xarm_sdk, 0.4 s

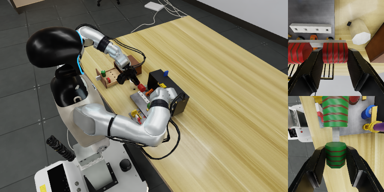R 268 -113 121, -8 26 -96, 99 -8 -11, 30. L 298 136 98, 37 -3 -93, -3 100 -5, 32. Camera -16 -480 790, 33 56 -76, 86 -51 0
right.set_servo_cartesian([267.6, -112.6, 121.0, -173.7, -14.5, 84.0])
right.set_gripper_position(326)
left.set_servo_cartesian([297.5, 136.1, 98.2, -177.2, 21.5, -177.4])
left.set_gripper_position(348)

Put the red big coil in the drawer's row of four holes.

right.set_servo_cartesian([267.7, -112.6, 121.1, -173.7, -14.5, 84.0])
right.set_gripper_position(0)
left.set_servo_cartesian([259.1, 230.7, 117.3, -175.2, 22.7, -178.6])
left.set_gripper_position(0)
